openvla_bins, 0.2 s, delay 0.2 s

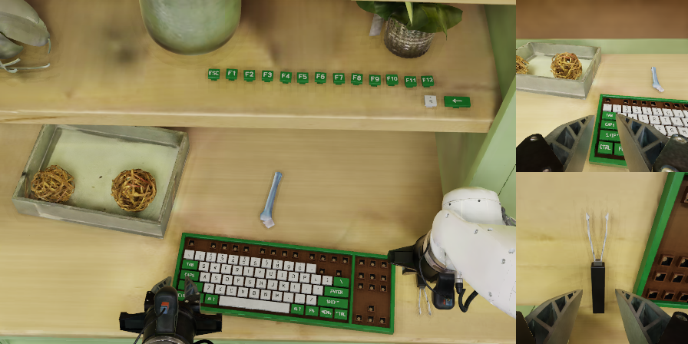R 276 155 1275, -2 29 96, -100 -2 -1, 37. L -124 175 1179, 1 -50 86, 100 2 1, 22. Camera 1196, 2 -53 -85

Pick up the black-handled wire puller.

127 130 131 128 128 128 106 128 128 128 128 128 128 64
